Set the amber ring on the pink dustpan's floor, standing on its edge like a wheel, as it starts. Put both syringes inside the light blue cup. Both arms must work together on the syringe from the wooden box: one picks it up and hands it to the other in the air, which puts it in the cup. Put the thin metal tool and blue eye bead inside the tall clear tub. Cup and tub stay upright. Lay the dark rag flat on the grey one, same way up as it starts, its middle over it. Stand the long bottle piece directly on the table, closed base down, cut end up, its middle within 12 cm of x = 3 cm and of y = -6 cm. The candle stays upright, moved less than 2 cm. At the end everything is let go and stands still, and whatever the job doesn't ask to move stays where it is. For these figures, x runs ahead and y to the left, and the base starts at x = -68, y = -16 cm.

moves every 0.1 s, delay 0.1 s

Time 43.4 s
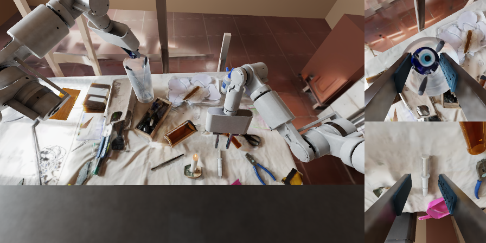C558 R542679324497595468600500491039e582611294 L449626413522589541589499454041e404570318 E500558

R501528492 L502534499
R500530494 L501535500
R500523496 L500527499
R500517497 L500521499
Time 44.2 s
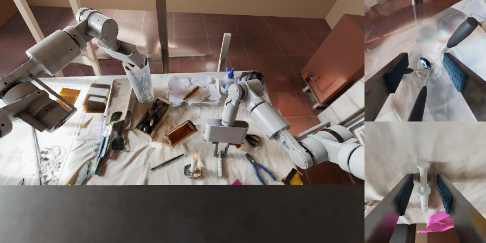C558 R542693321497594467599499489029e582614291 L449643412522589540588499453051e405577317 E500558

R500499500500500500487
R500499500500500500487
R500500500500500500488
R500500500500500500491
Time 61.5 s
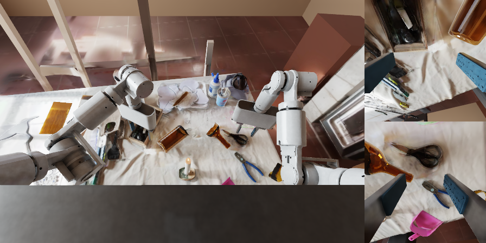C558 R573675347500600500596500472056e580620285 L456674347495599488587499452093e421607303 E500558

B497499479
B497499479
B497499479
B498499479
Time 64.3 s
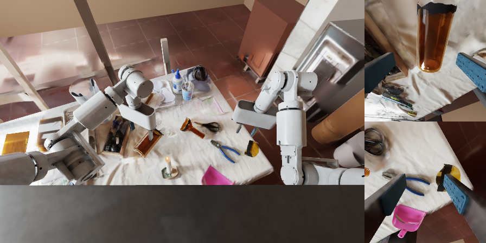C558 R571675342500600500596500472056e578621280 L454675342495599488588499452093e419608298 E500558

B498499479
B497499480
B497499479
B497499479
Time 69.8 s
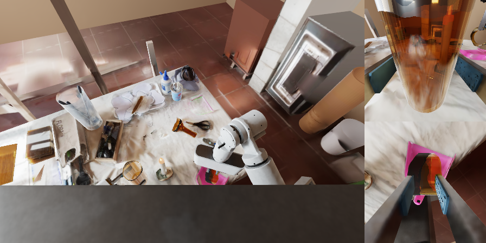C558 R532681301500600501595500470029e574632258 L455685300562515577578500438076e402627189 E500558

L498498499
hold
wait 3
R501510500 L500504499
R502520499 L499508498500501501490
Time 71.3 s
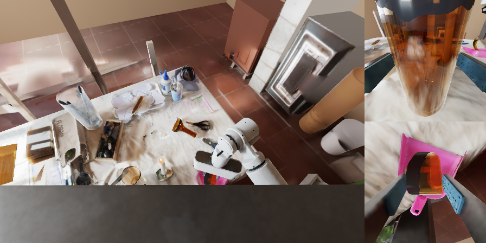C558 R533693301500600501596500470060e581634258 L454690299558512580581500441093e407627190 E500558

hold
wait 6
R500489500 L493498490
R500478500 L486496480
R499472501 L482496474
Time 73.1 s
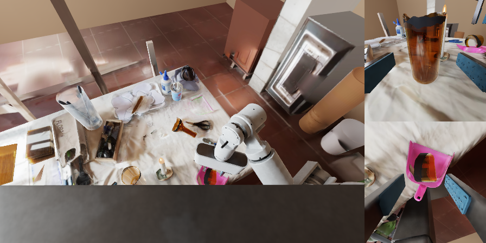C558 R533678301500600501596500470060e580631266 L444687285558513580581500441093e403621183 E500558

hold
hold
hold
hold
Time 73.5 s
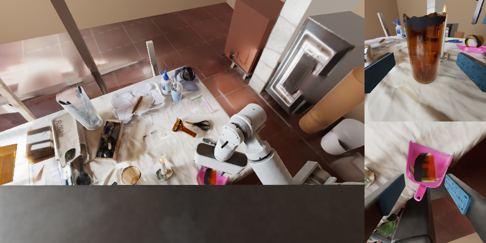C558 R533678301500600501596500470060e580631266 L444687285558513580581500441093e403621183 E500558

hold
hold
hold
hold
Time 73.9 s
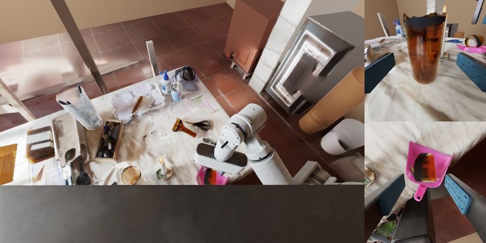C558 R533678301500600501596500470060e580631266 L444687285558513580581500441093e403621183 E500558

hold
hold
hold
hold
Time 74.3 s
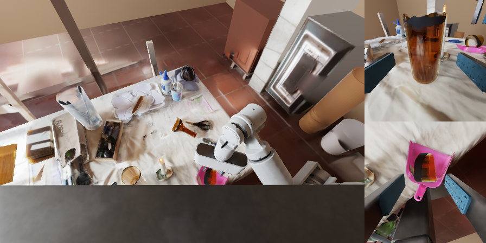C558 R533678301500600501596500470060e580631266 L444687285558513580581500441093e403621183 E500558

done
